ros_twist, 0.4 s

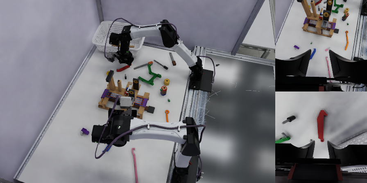R 467 -279 45, 11 13 -99, 76 -65 0, 42. L 308 239 257, 22 -83 -51, -97 -23 -4, 61. Camera 126 621 1074, 16 -55 -82, -96 -28 -1

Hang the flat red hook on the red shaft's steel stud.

right_twist: {linear: {x: 0.003, y: 0.005, z: -0.026}, angular: {x: 0.00, y: 0.00, z: 0.00}}
right_gripper: {position: 0.041}
left_twist: {linear: {x: 0.000, y: 0.000, z: 0.000}, angular: {x: 0.00, y: 0.00, z: 0.00}}
left_gripper: {position: 0.060}
